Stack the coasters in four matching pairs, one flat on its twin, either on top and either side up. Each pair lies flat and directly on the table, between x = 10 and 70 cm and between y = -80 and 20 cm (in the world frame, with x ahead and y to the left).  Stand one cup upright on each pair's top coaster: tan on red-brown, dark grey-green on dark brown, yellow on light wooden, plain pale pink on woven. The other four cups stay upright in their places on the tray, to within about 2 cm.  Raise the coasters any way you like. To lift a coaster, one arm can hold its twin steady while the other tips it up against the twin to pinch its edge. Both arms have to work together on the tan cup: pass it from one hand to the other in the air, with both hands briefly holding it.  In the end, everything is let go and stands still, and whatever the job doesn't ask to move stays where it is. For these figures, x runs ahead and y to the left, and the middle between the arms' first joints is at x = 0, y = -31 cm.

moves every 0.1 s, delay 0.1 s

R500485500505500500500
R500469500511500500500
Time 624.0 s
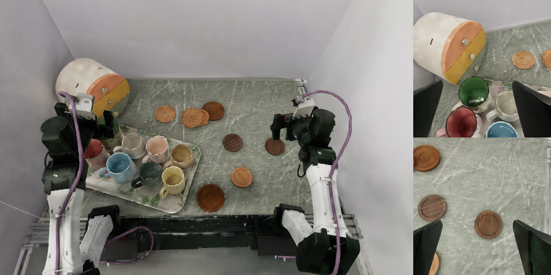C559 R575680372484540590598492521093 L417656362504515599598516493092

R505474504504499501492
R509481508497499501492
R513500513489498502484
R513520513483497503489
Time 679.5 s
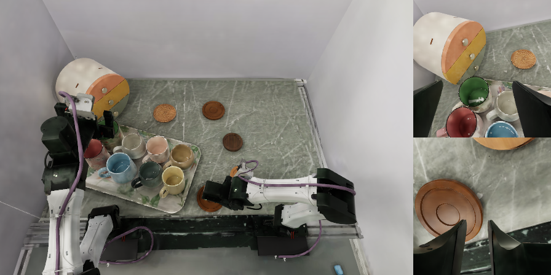C559 R524731316504589546590517460027 L417656362504515599598516493092

R496509500
R497509500
R497507500
R497507500
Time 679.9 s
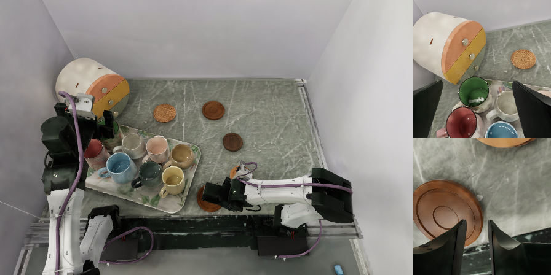C559 R523734316504588546590518460027 L417656362504515599598516493092

R497507500
R497505500
R498503500
R498501500
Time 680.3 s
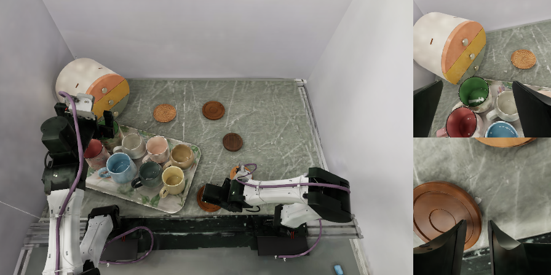C559 R523735316503588547590518460027 L417656362504515599598516493092

hold
hold
hold
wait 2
R500501499500500500473
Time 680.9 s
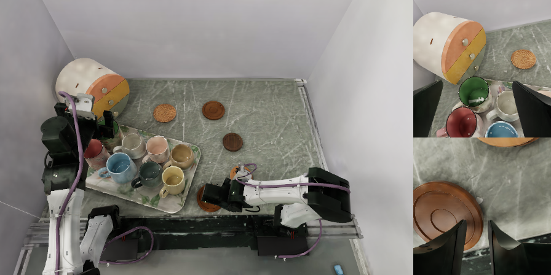C559 R523735316503588547590518460027 L417656362504515599598516493092

R500501499500500500473
R502501498499500499483
R502502497499500499490
R503502497499500499490
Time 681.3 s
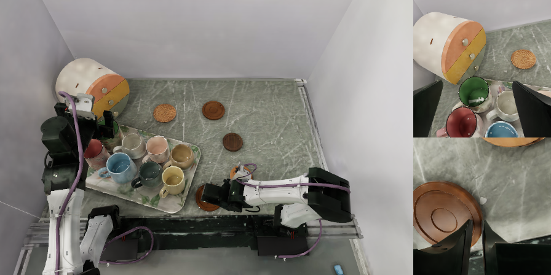C559 R522735316502588548589520460012 L417656362504515599598516493092

R503502497499500499490
R502494498500500502490
R502486498501500505490
R502481498503500508490
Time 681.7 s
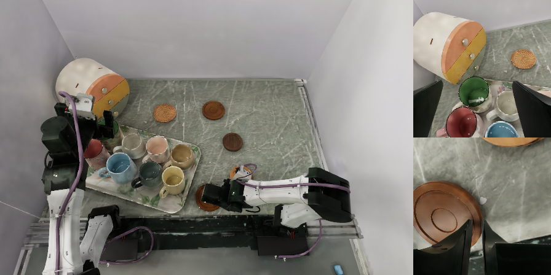C559 R522735316501588548589521460012 L417656362504515599598516493092

R500475499504500510490
R495478501504500509490
R494484503503501507490
R495490504502501504490
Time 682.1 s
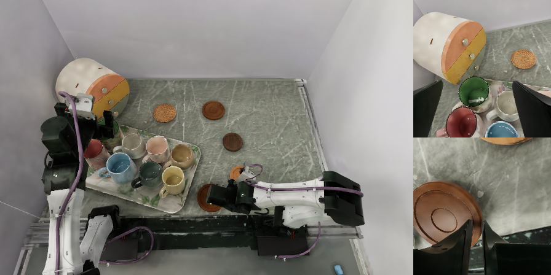C559 R523731315496587549588526461012 L417656362504515599598516493092

R495491505502501504490
R494491505502501504490
R494491505503501504490
R494491505502501504490
R494491505502501504490
R495493504502501503490
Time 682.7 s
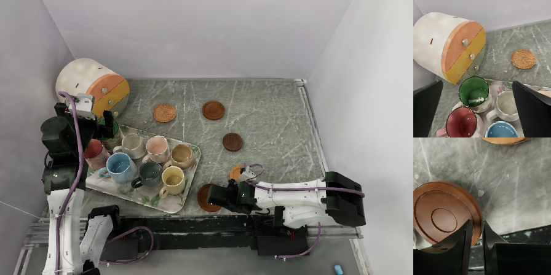C559 R523730315495587549588527461012 L417656362504515599598516493092

R496495503
R497496503
R497496503
R497497502
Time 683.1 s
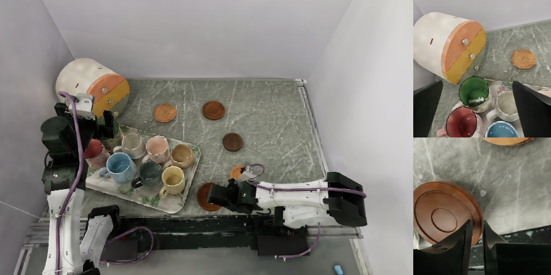C559 R523729315494586550588528461012 L417656362504515599598516493092

R498498501
hold
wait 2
R500482500
R500465501
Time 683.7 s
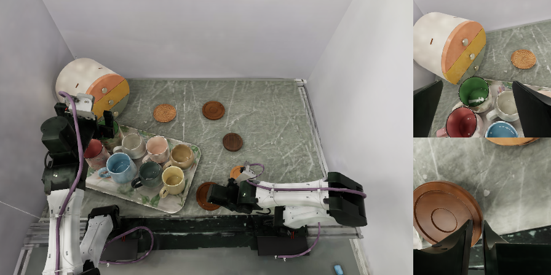C559 R522729316494586551587529461012 L417656362504515599598516493092

R501451518
R505449533499500498490
R512467542498499494490
R512483538496495492490
